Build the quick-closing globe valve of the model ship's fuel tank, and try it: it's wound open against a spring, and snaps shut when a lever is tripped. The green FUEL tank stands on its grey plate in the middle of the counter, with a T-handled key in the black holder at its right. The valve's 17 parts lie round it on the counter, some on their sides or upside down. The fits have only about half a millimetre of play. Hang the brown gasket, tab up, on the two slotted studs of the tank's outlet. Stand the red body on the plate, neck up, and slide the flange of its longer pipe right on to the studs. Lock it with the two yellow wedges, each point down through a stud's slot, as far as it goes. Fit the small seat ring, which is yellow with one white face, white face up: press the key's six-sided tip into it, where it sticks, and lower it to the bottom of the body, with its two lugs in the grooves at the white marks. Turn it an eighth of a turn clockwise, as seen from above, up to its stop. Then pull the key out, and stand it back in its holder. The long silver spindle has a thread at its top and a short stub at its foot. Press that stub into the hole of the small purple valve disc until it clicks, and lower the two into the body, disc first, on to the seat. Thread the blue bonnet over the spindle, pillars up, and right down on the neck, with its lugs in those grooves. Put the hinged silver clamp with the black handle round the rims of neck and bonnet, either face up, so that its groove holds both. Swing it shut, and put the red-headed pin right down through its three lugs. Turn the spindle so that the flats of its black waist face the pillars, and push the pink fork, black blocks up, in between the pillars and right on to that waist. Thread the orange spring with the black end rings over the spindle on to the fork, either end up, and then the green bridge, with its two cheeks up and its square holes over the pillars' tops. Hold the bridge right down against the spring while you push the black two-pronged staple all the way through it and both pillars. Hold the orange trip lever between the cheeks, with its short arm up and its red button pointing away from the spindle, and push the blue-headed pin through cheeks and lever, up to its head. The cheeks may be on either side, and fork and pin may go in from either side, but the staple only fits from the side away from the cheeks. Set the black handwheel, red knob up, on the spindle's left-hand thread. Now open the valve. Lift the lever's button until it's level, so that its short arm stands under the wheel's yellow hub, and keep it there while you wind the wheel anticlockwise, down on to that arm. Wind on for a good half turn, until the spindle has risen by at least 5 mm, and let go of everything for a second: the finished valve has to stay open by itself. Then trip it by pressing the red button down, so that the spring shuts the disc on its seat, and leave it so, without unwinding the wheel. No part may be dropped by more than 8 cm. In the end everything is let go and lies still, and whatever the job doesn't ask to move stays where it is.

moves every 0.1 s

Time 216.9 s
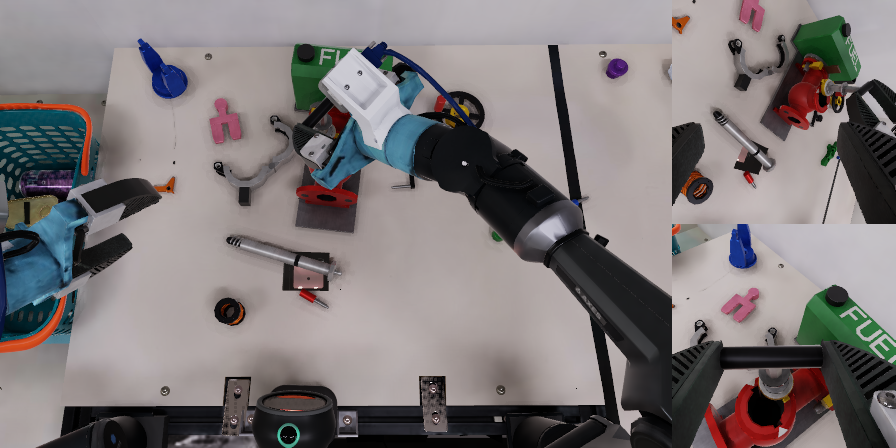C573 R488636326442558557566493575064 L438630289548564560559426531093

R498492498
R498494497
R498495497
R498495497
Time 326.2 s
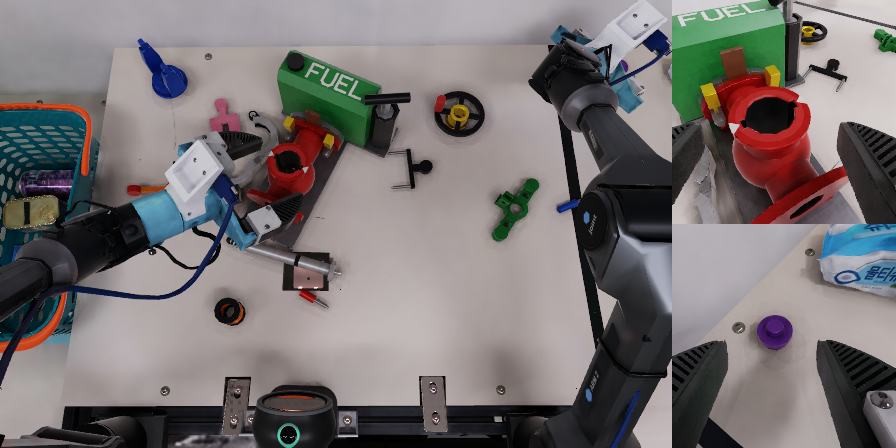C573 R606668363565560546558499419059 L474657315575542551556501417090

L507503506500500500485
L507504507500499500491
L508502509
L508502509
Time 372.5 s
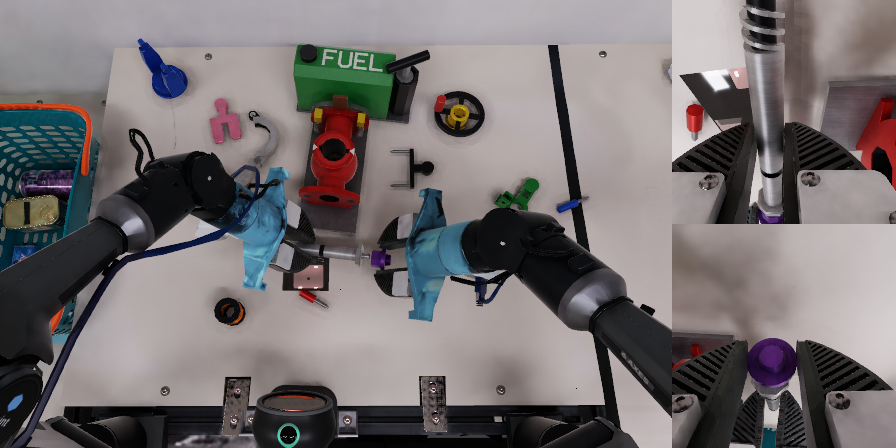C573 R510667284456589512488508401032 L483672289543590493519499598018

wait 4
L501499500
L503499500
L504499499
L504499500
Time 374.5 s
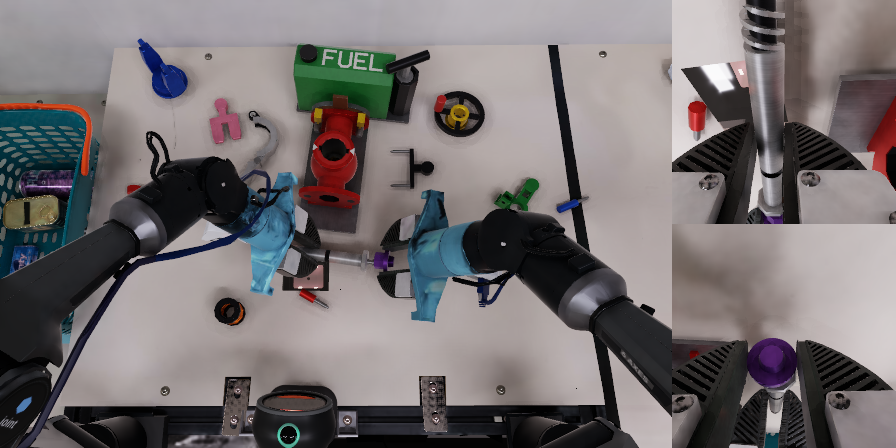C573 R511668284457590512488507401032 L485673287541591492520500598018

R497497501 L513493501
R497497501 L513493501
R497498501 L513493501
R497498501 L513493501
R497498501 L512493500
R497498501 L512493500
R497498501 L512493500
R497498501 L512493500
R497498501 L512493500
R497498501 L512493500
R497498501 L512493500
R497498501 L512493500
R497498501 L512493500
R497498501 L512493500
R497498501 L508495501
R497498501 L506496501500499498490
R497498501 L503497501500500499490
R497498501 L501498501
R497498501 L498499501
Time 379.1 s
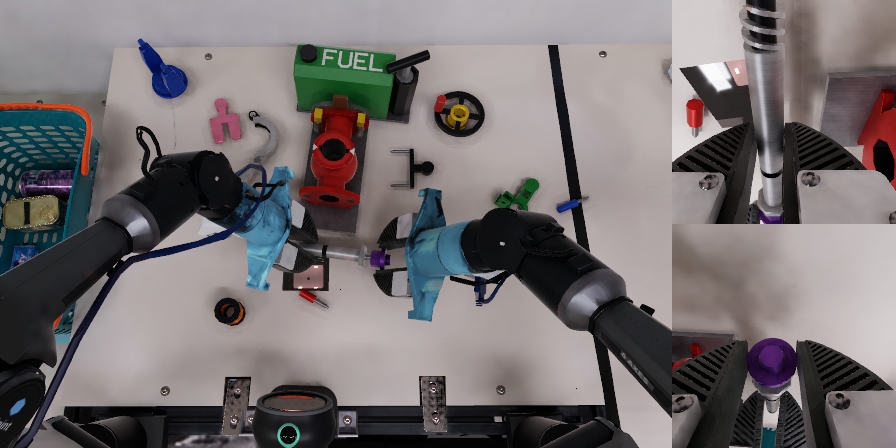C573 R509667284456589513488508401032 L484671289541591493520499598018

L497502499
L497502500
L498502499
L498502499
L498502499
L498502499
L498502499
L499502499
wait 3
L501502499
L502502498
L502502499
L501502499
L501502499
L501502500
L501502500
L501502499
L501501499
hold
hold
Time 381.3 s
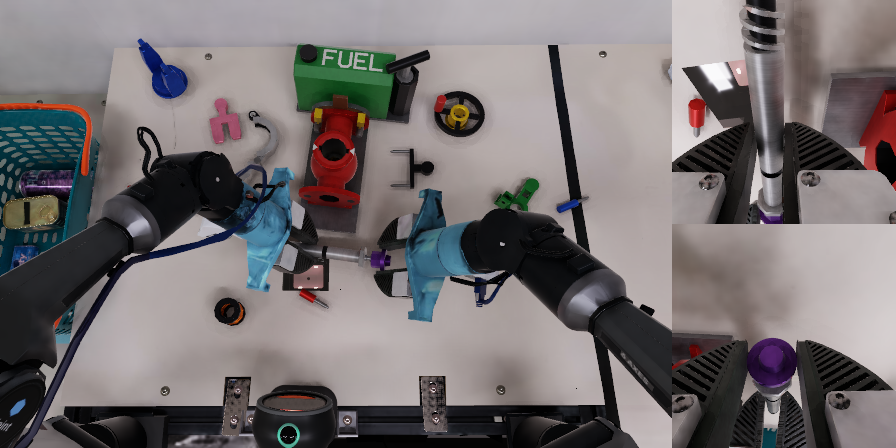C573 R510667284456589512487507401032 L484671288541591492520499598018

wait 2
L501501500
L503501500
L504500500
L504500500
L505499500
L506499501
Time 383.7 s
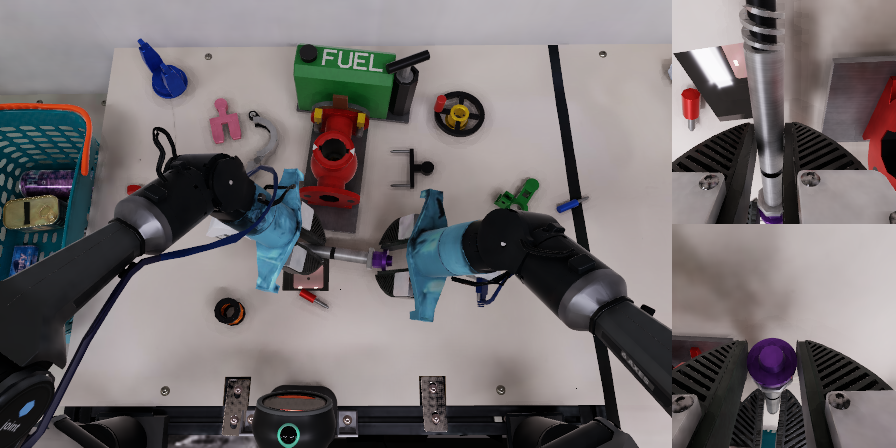C573 R510667284457589512487507401032 L487671288540591493520499598018

L507497498
L509497498
L510496497
L509496497
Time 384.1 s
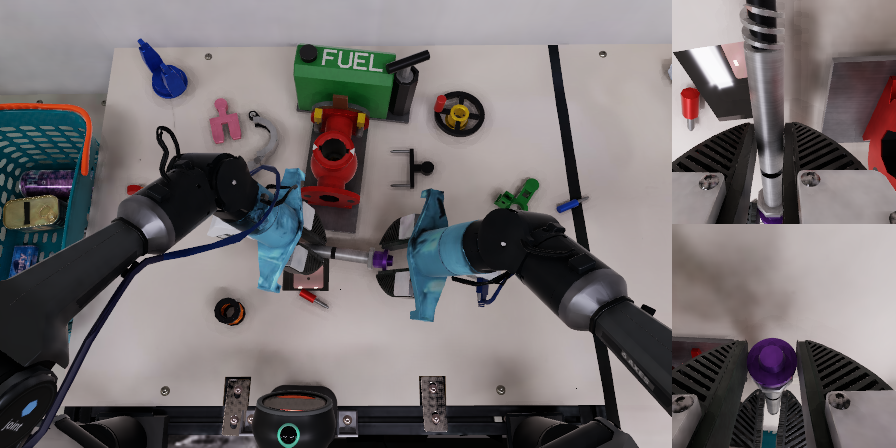C573 R510667284457589512487507401032 L487671288539592493520499598018

L508496497
L508496497
L509496497
L509496497
L508497497
L508497497
L508496497
L508496497
L507497497
L507496497
L508496498
L507496497
L507496497
L507496498
L509496497
L511496497
L512495497
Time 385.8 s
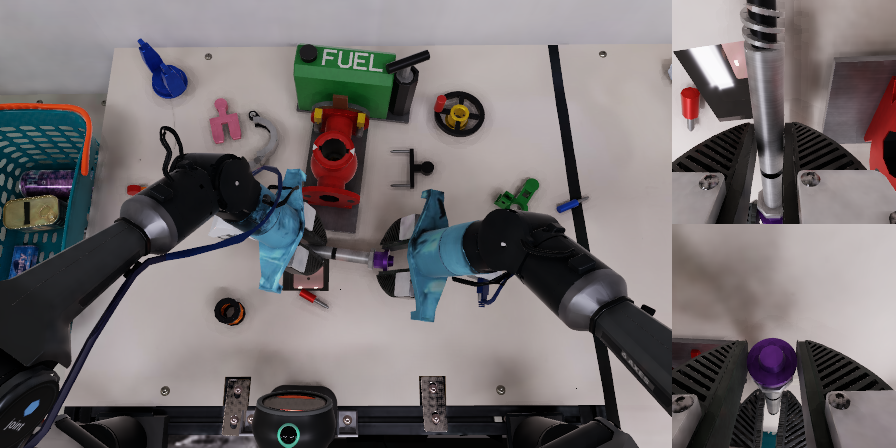C573 R511667284457590512487507401032 L487672288538592492520500598018

L513494496
R498499500 L512494496
R497499500 L512494497
R497498501 L512494497500501497490
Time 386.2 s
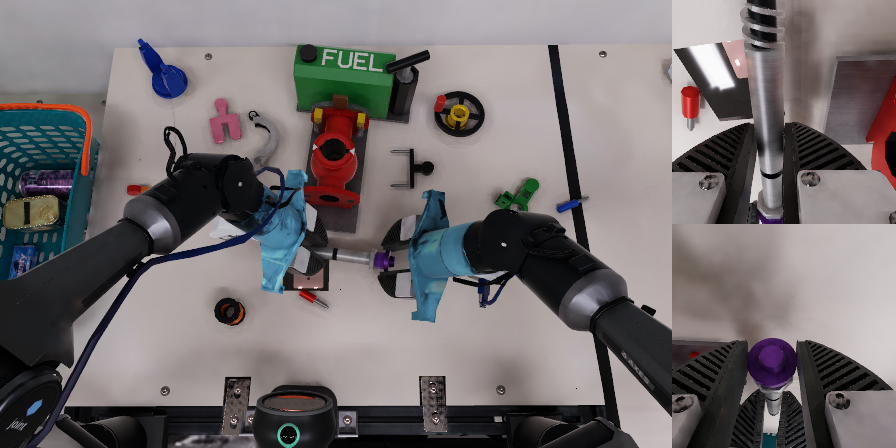C573 R511668284458590512487507401032 L488672288538592492520500598018

R497498501 L511493497500501497490
R497498501 L511493497500501497490
R496498501 L511493497500501497490
R496498501 L511493497500501497490
R496498501 L511493497500501497490
R497498501 L511494497500500497490
R496498501 L511493498500500497490
R496498501 L511493497500500497490
R496498501 L511494497500501497490
R496498501 L511494497500501497490
R496498501 L507495498
R496498501 L503497499500500498490
R496498501 L501497500
R496498501 L501497500
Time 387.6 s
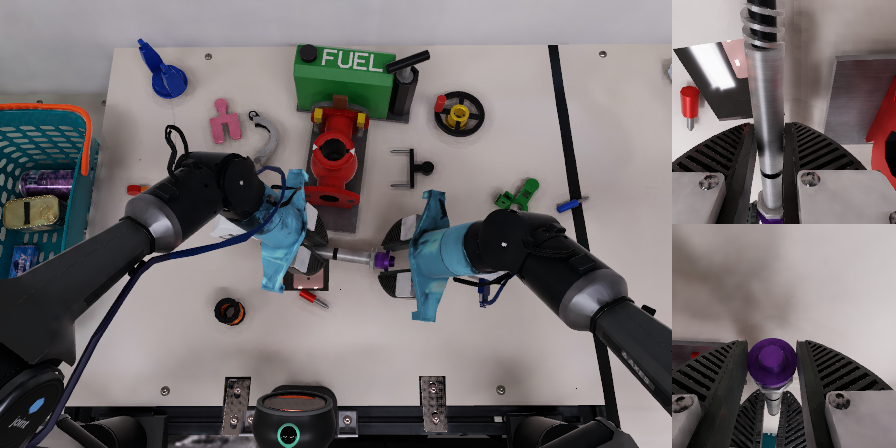C573 R511668284458590512487507401032 L488672288537592492520500598018

R496498501 L499498500500500499490
R497498501 L496500501
R497498501 L494501501499499500490
R498499501 L493501502
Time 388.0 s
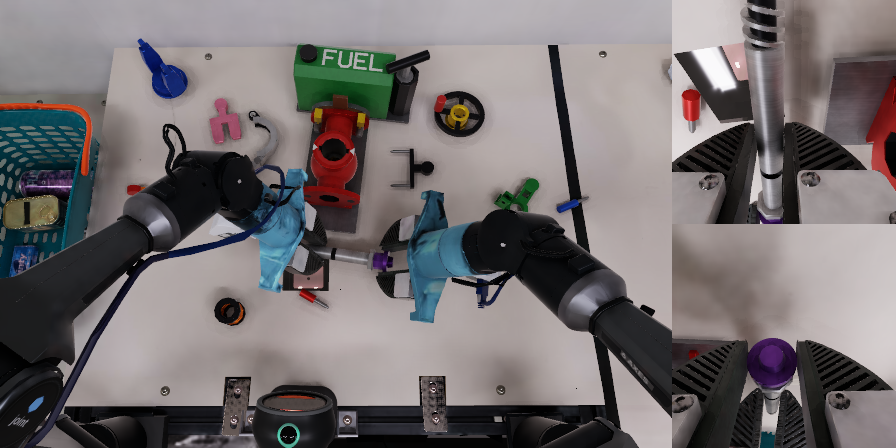C573 R510668283457590512487507401032 L487672288537592491521501598018

L494501502
L495501502
L496501502
L496501501
L496501501
L496501501
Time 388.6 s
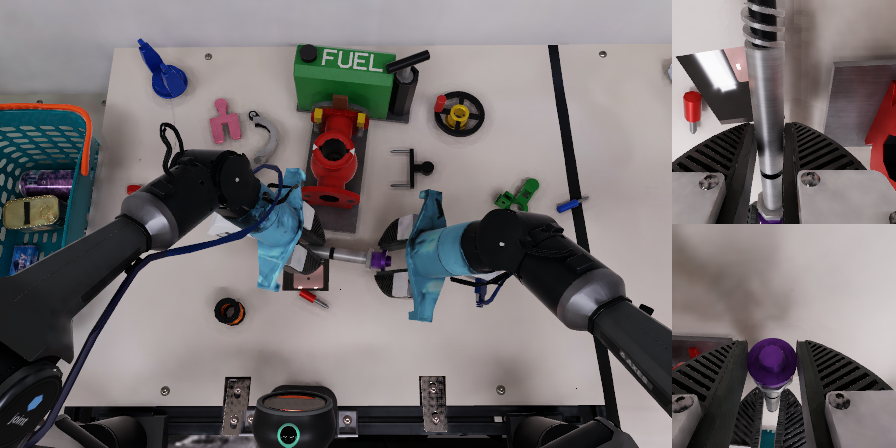C573 R510667284457589512487507401032 L487672288538592491521501598018

L497501501
L497501501
L497501501
L498501501
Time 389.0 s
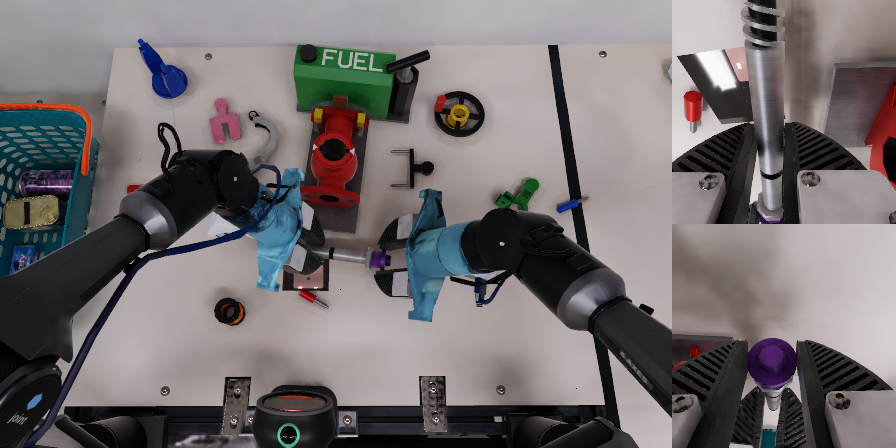C573 R510667284456589512487507401032 L486672288538592491520502598018

L498501501
L498500501
L498500501
L498500501
hold
L496501501
L494502501
L495501501
L495501501
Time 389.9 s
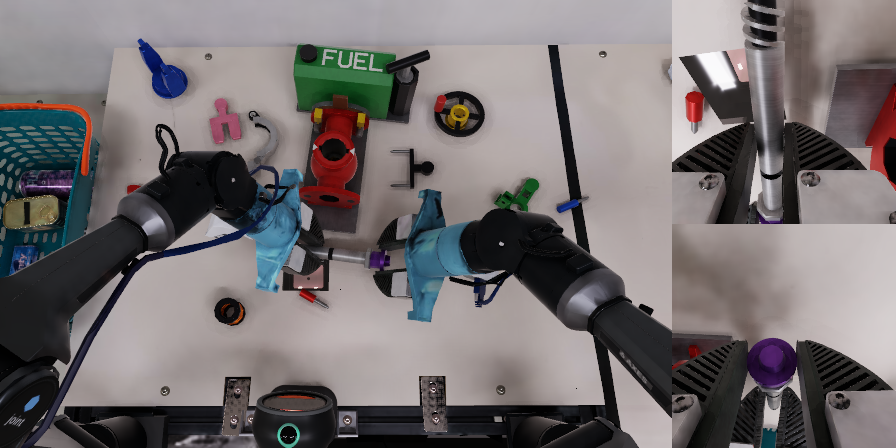C573 R509667284456589512487507401032 L486672288538592491520501598018

L496501501
R502500500 L496501501
L496501501
L496501501
L496501501
L496501501
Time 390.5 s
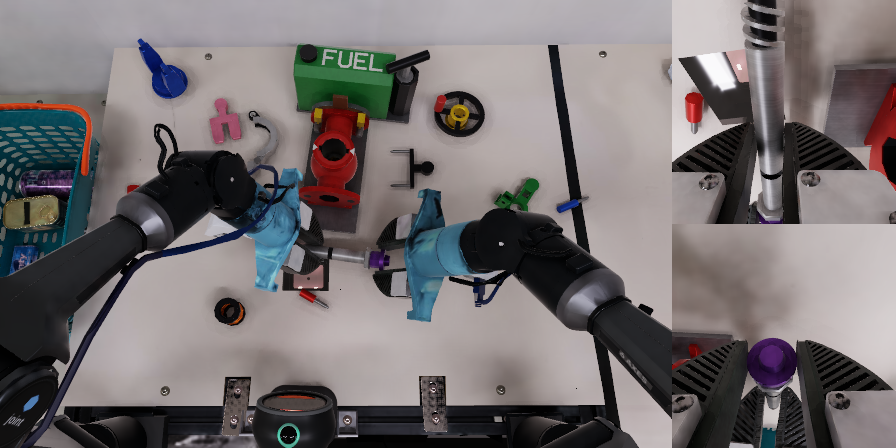C573 R509667284456589512487507401032 L486672288539592491520501598018

L497502500
L497502500
L498501500
L498501500
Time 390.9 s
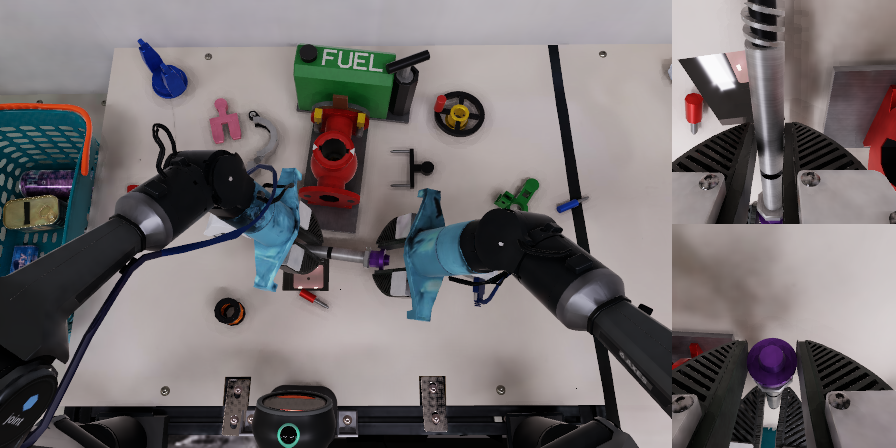C573 R509667284456589513487508401032 L486672288539592491520501598018

hold
hold
L502500499
L503499499
L503499499
L502499499
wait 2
L503499500
L504499499
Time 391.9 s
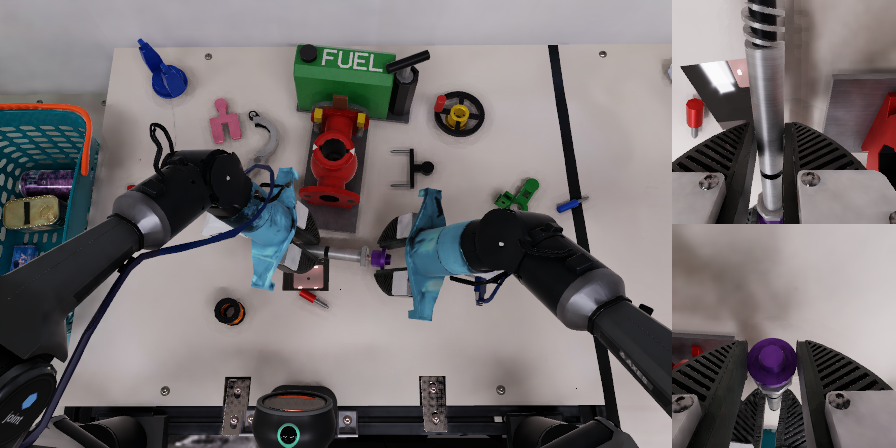C573 R510667284457589513488508401032 L485672288538592491519501598018

L505499499
L505499499
L505499499
L504499499
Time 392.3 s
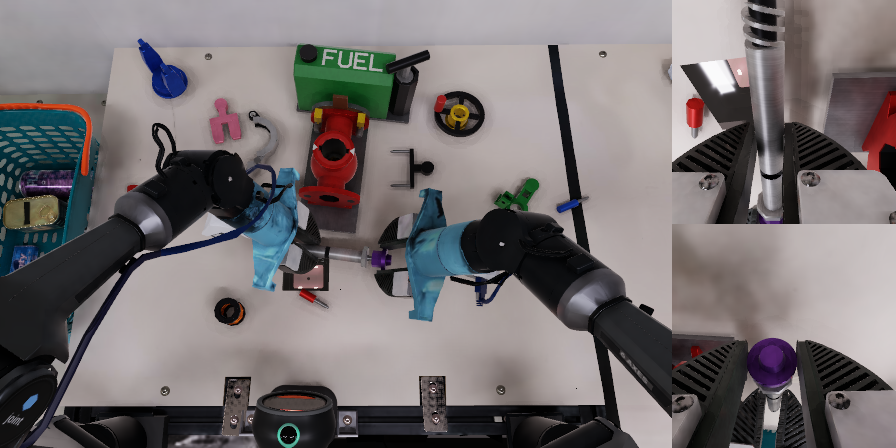C573 R510667284457589513488508401032 L485672288538592491519501598018

L504499499
L504499499
L504499499
L504499499
L503500499
L502500500
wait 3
L503500499
L504499499
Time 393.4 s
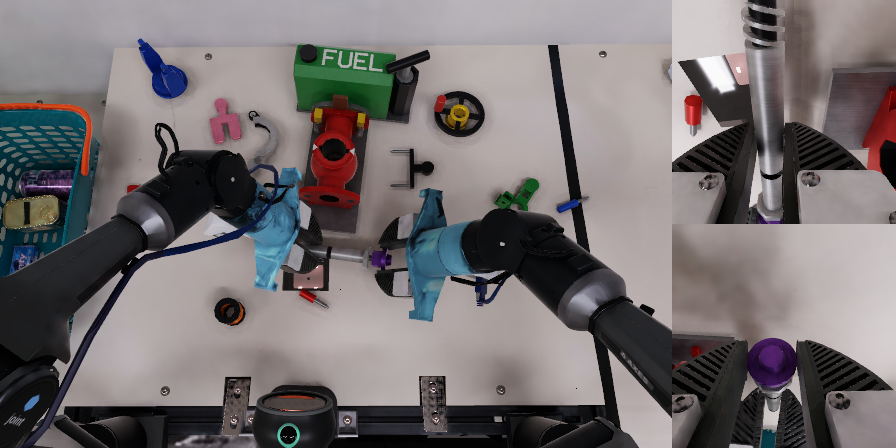C573 R510667284457589513488508401032 L486672288538592492520501598018

L503499499
L502500499
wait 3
L501500499
L503500499
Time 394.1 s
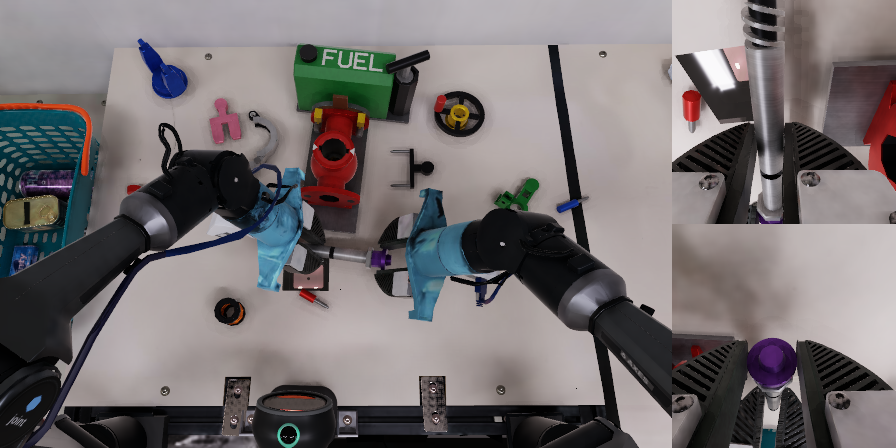C573 R510667284456589513487508401032 L487672288538592492520501598018

L503500499
L502500499
L502500499
L502500499
L502500499
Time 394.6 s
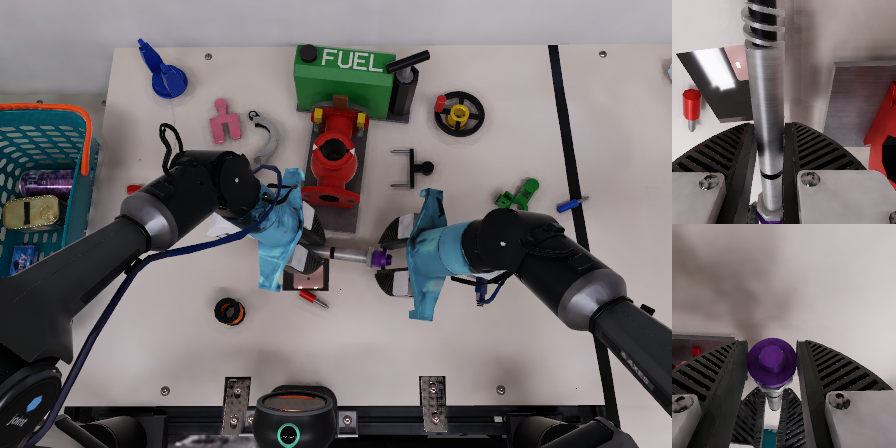C573 R510667284457589513487508401032 L487672288538592491519501598018

hold
hold
R499500500500500500523
R499500500500501500523
R499500500500500500519
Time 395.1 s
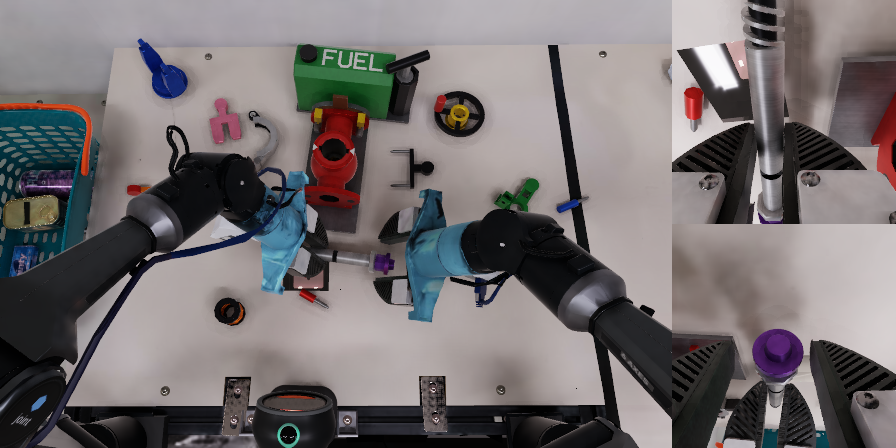C573 R510667284456589512487507401051 L488672287537592490521502598018

L498498503
L497497504
L497497504
R501501500 L498497503
R501501500 L499497503
L499498502
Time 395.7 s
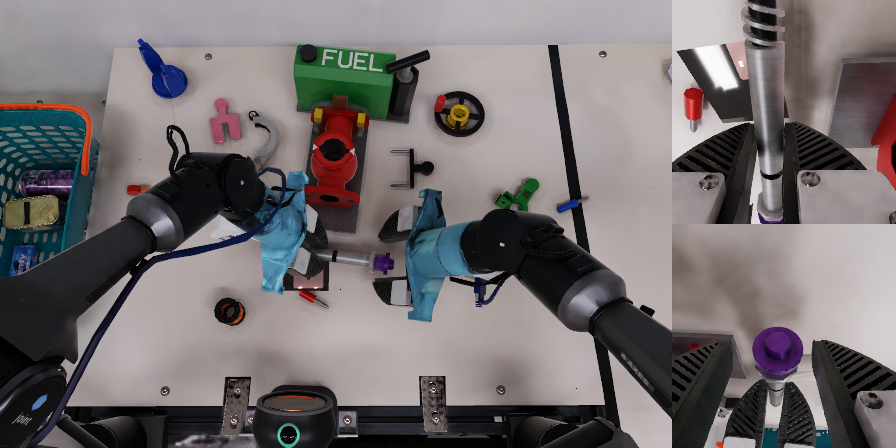C573 R510667284456589513487508401053 L488673287537592490520502598018

L500498501
L500498501
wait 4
R503497500
R505493499
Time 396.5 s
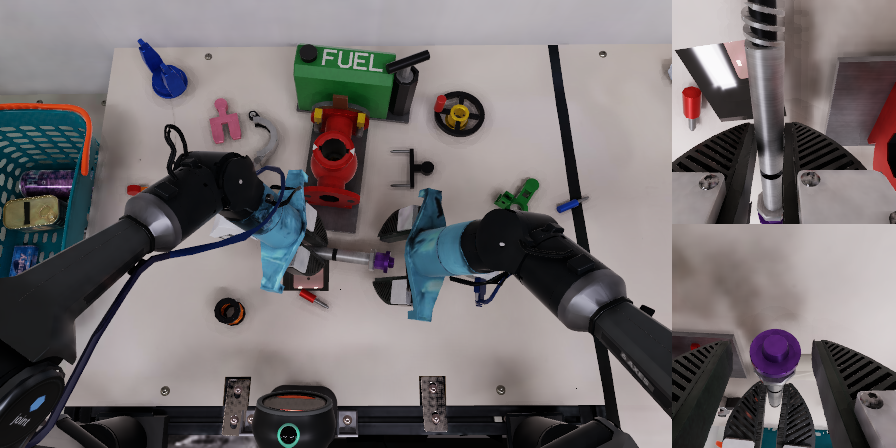C573 R510666284456589513487508401053 L488672287538592491520501598018

R507487498
R510481497
R513476496
R514473495
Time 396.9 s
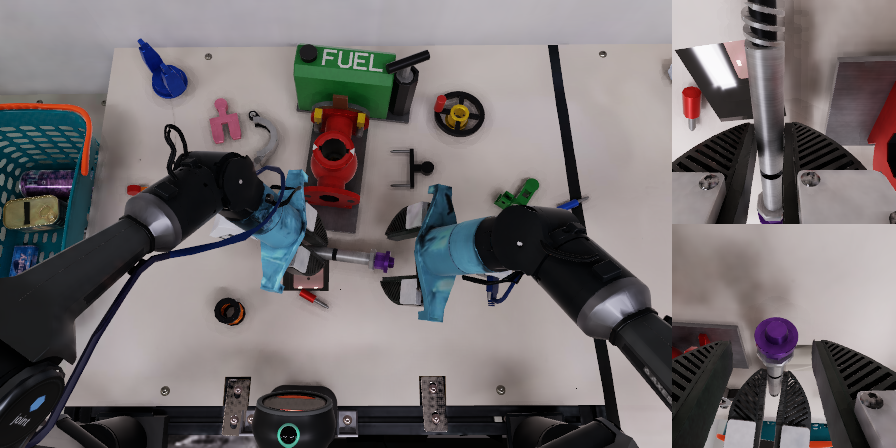C573 R512661283456589513488508401053 L488672287538592491520501598018

R511481496
R506490497
R503497499
R502498500
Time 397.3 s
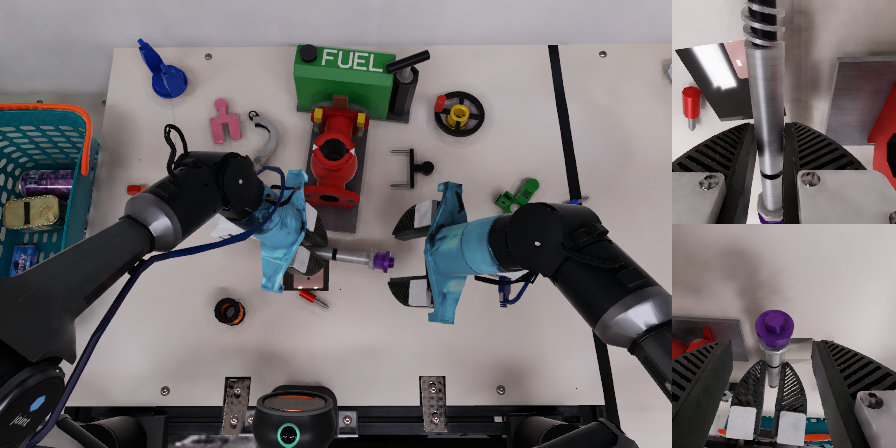C573 R514657282456589512488508401053 L488672287538592491520501598018

R502498500
R502498500
R502499500
hold
hold
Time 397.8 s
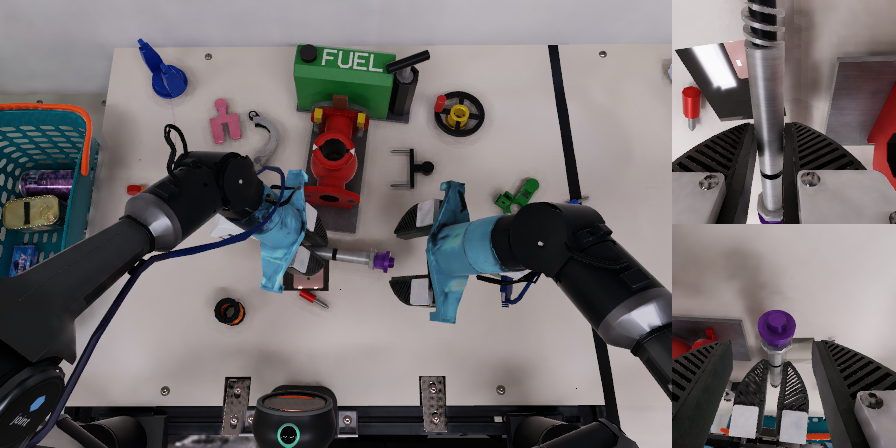C573 R514657283456589513487508401053 L488672287538592491520501598018

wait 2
R507495502505496501500 L495492511504498500490
R513489505511491502500 L490484523508495499490
R512490503510491502500 L490485523508496499490
R510491501510490501500 L486483527510495499490
